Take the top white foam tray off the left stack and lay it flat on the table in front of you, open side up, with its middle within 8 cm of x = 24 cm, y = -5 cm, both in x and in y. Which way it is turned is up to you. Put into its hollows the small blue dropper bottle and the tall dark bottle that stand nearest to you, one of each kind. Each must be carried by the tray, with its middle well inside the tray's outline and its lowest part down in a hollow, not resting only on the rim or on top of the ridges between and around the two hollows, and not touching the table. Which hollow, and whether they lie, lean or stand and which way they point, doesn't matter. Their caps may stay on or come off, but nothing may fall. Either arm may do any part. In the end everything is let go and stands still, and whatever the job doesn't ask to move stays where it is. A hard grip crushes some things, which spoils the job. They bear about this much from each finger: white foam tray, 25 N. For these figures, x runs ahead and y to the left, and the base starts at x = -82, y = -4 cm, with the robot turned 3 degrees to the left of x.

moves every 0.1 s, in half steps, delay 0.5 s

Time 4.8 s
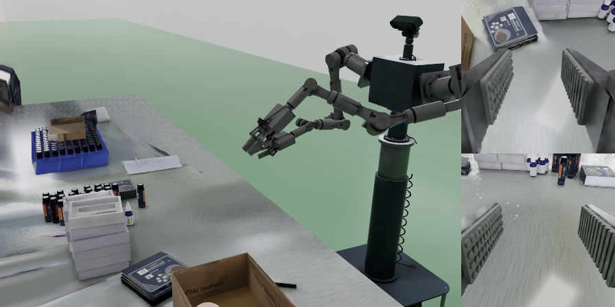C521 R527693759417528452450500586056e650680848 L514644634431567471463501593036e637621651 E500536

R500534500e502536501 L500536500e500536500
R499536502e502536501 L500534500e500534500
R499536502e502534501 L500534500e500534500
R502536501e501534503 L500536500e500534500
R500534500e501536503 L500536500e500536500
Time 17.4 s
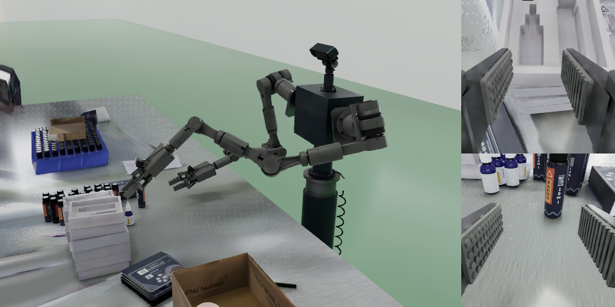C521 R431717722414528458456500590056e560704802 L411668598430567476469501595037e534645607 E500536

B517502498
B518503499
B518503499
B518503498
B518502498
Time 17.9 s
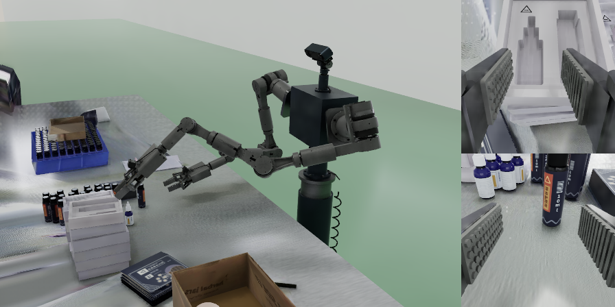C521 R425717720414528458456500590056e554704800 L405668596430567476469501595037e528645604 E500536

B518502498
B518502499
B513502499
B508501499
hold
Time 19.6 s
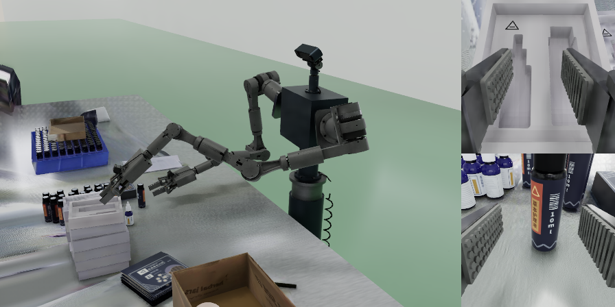C521 R407721715413528458456499590056e537704795 L392674595429566478471500596037e517648601 E500536

R497500497500500500460 L501504496501500498482
R500500500498500499460 L500502500500500500488
R500500500500500500473
R500500500500500500473
R500502500500500500473
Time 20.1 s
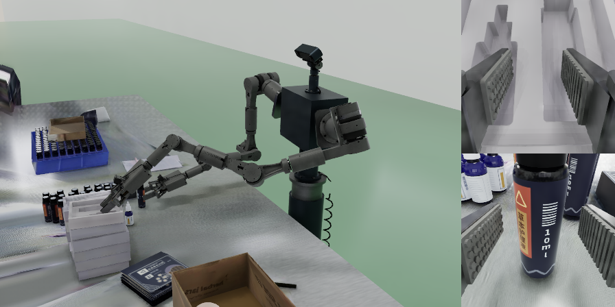C521 R398725712413527458457499590051e527703794 L391683597429567478471500596034e519651601 E500536

R506488500503502491490 L509482510
R511472498507502479490 L518462521
R517458493511504468490 L541468554
R521450488514506458490 L564480579500502500500
R518452485515506457490e392468446 L575494596
R518464485515506456490e373454450 L580502599500504500500
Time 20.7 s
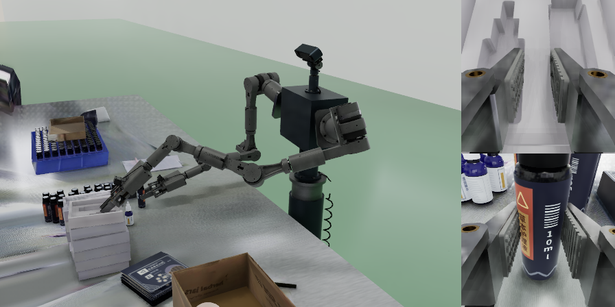C521 R398725712414529459457500590028e525703792 L392683597429567478471501596019e519651601 E500536

R513470487516506459490 L581504604e520534515
R515476488515508456490 L581504602e514522513
R515478486516508455490e395420436 L580508599497504501500
R516480484514506454490e398410446 L580516599
R514484490516506455490 L578536599502504501500
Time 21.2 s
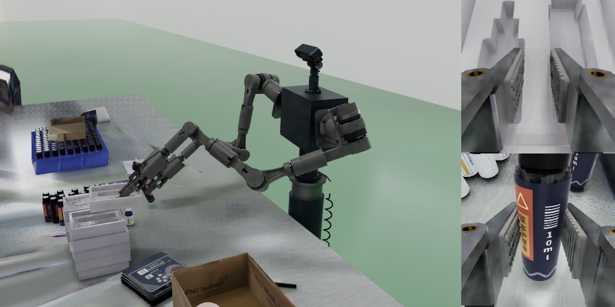C521 R404718711430565470463503593028e509697781 L407677614429567478471501596019e522658605 E500536

R517484489516506455490 L575550596e524528523
R517484489514504458490 L572570586501504498500e523526512
R514486490513506462490 L565578575
R509488492509504474490 L562590572
R504490493505502485490 L560598571e530528512
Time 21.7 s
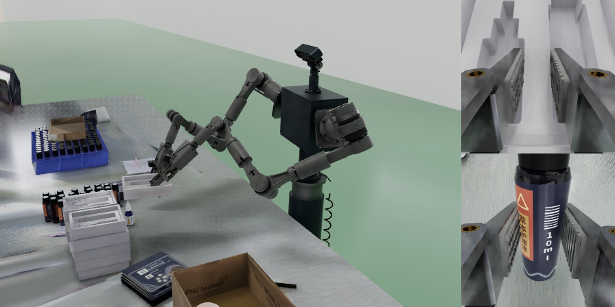C521 R410715709465593487471503596027e483678763 L429679641428567480473501596019e528666613 E500536

R503496499502500494490 L561598569498502499500e514512503
L558594564
L551586560498504499500
Re494494506 L548580557
Re491494508 L533554539
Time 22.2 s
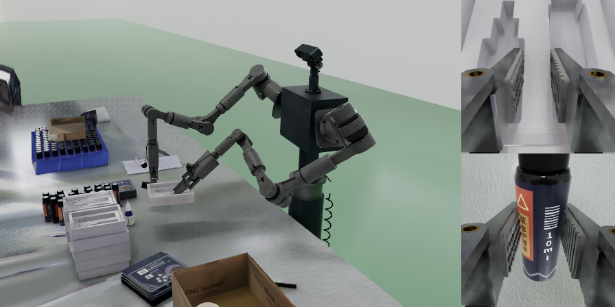C521 R414713708498600499476500597027e470655751 L447699664428567482475500597019e536675620 E500536

L517530523
L507512511
hold
hold
hold
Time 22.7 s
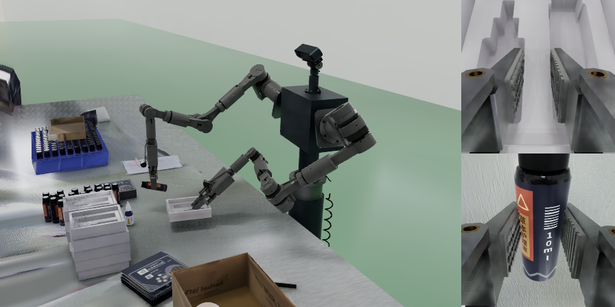C521 R414711707499600499476501597027e468653751 L461723680428568483476500597019e537675623 E500536

hold
hold
L499512502
L501522503
L501526498
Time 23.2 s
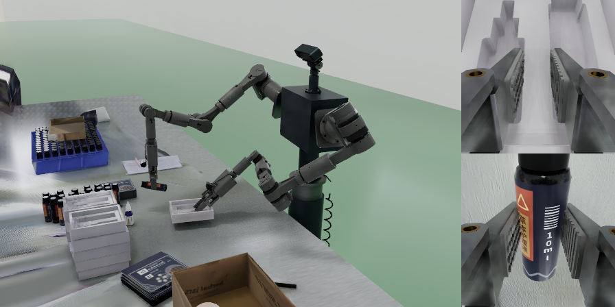C521 R414711707499600499476501597027e468653751 L463726682428567483477501597019e535673625 E500536

L501528498
L502526501e490490499
L502522501e487486500
L496506499499500502520
L499502497500500500520
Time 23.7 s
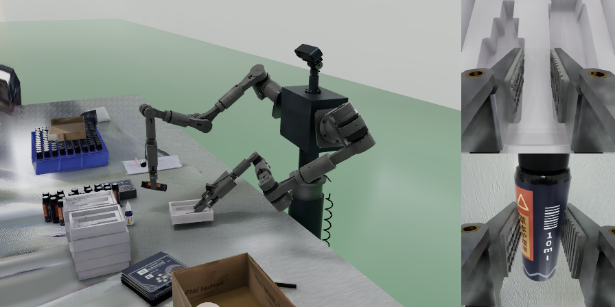C521 R414711707499600499476501597027e468653751 L463728682428567483477500597019e535673625 E500536

L500502500500500500514
hold
hold
hold
hold
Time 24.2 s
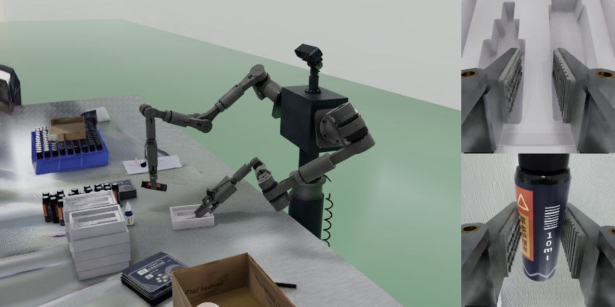C521 R414711707499600499476501597027e468653751 L463733683428567483477500597024e535672625 E500536

L504480501
L509460503
R517504487501502498490 L523430500501500498500
R533510478501502496490 L535408495501498496500e472466497
R560516459502498494490 L558430478504490493500e481478494
R583522444503500492490 L578454457506482487500
R589524437501500490490 L590472448508480484500
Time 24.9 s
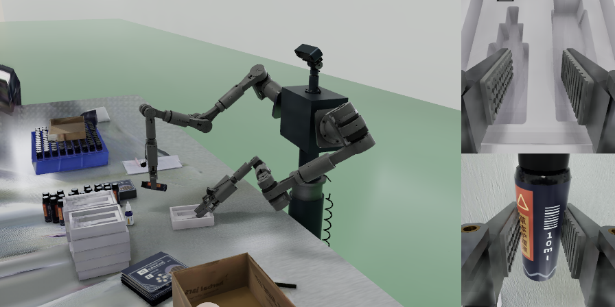C521 R414711707499600499476501597027e468653751 L464732682428567482477501597037e534672625 E500536

R591522438501498490490e531508470 L592480447508480482500
R580520445503498492490e524506479 L582486452508482484500e508512490
R566518455502498494490 L569486460506484487500e503506491
R546512469 L545488473503490492500
R529508482501500498490 L526496486502494494500
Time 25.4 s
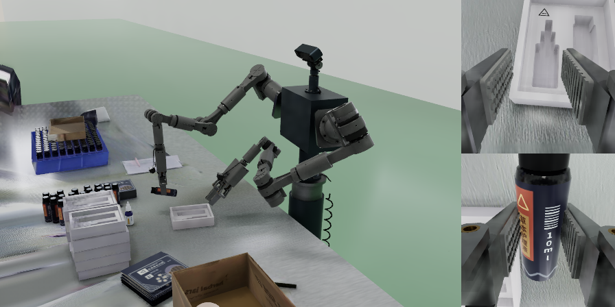C521 R428715698504600501478500597027e474655745 L479713675435573478467500594037e530668623 E500536

R513504492e496496501 L513500494
Re489494507 Le493494496
Le493494496
hold
hold
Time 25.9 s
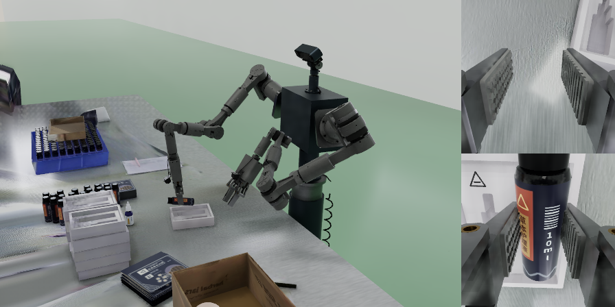C521 R446720686510599502477500597027e481657739 L496709664447580473454500589037e533672621 E500536

hold
hold
hold
R520512503
R540522507
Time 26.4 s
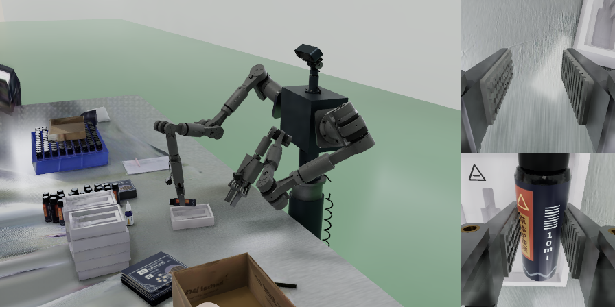C521 R448721686511599503477500597027e481658740 L498709664449582473453500588037e533672621 E500536

R544530507
R540538507501502498490e510536527
R523536506e495520526
R502532505
R499518502500500500515
R502504501500500500515
R500502500500500500514
R500502500500500500507
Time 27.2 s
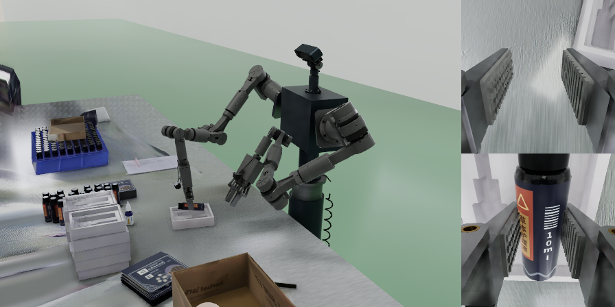C521 R457727687511599503478500597027e484665743 L498709664449582473453500588037e533672621 E500536

hold
hold
hold
R496474499499500504500
R492448499497498508500
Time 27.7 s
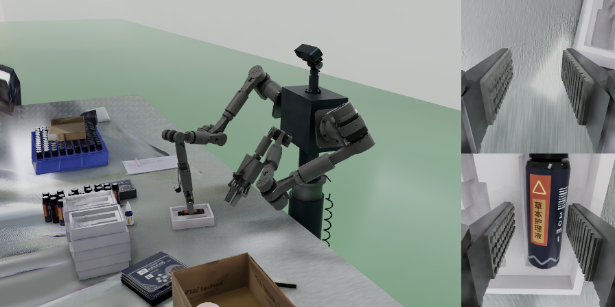C521 R456730688511599503478500598039e484666745 L498709664449582473453500588037e533672621 E500536

R469438492492498523519e476494519
R449436489489498539519e473500531
R437470491488496547514
R434502488486494548500
R438516489486496548500
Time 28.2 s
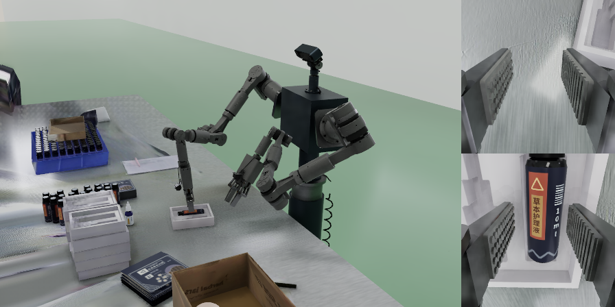C521 R456726688510600502478500597039e484667746 L498709664449582473453500588037e533672621 E500536

R439518492486496548500
R441520493488494549500e501538564
R439522492488496549500e503534565
R439520494488496549500
R443520493488496549500
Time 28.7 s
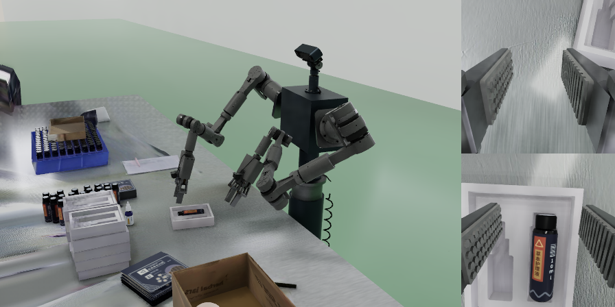C521 R441717683471595490474503597057e481671755 L498709664449582473453500588037e533672621 E500536

R444520491488496549500
R444522491488496547500
R451522494490496541500
R457520496491496537500
R470514496493498525500
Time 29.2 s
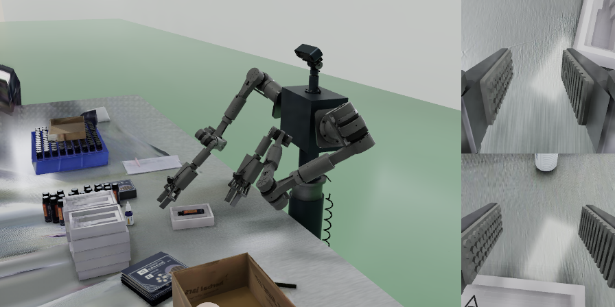C521 R423720679431568475469503595057e485681770 L498709664449582473453500588037e533672621 E500536

R479512499496498518500
R488506498497500509500
R498504499
Re491496501
Re490496503
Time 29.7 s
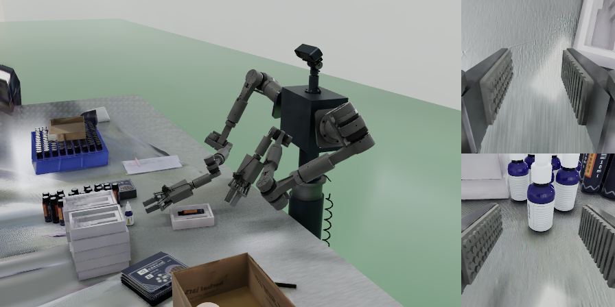C521 R408723677411532467466500594057e491688776 L498709664449582473453500588037e533672621 E500536

hold
hold
hold
R480508489502498501500
R461516478
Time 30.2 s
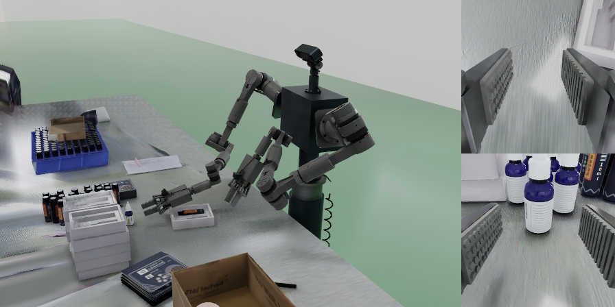C521 R407725677409526467465500594057e493688775 L498709664449582473453500588037e533672621 E500536

R452514479
R450514479
R457510483
R467508486
R481504494500500500460
R496500499500500500460
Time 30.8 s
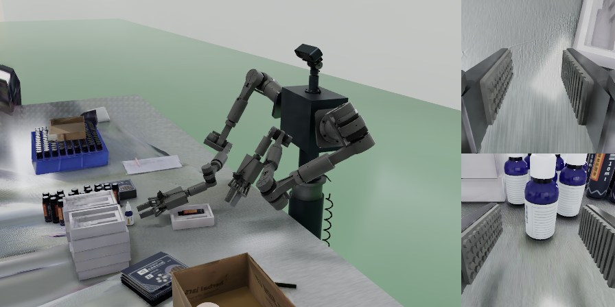C521 R403727675410526466464499593057e491687773 L498709664449582473453500588037e533672621 E500536

R500500500500500500460
R500500500500500500472
R499500502500500500473
R500500500500500500473
R509480499503502491490
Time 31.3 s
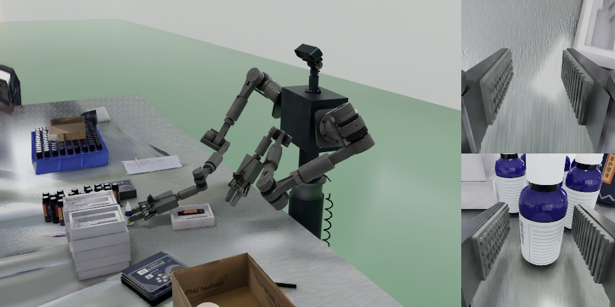C521 R393729671410526466464499593038e488682765 L498709664449582473453500588037e533672621 E500536

R519458500506502483490
R538440500506502470490e454476524
R554434502510504457490e447460507
R562452498513502456490
R568476498511502455490
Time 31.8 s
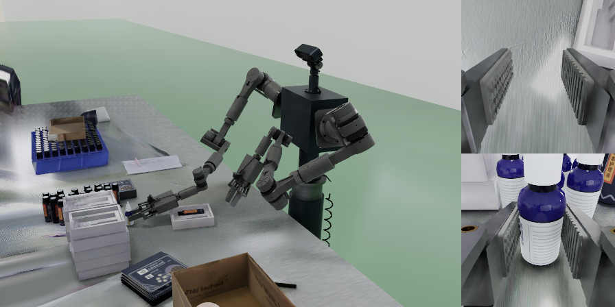C521 R394729671410529466465499594028e487681765 L498709664449582473453500588037e533672621 E500536

R572490499512504453490
R573494497514504454490
R573494495513504456490
R575496498512504453490
R575496498512504453490
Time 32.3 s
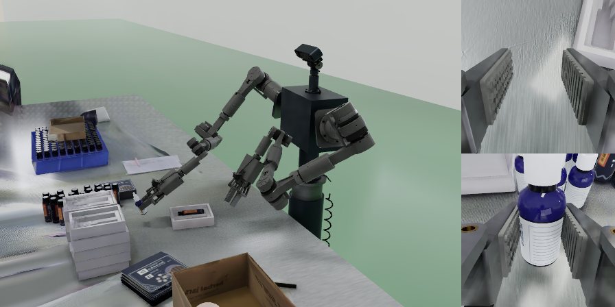C521 R408717672425561474468501595028e478674765 L498709664449582473453500588037e533672621 E500536

R572494499514504454490
R577498499514502454490
R580502500512504453490
R580508500512504458490e500450462
R576514501512504464490e501454466
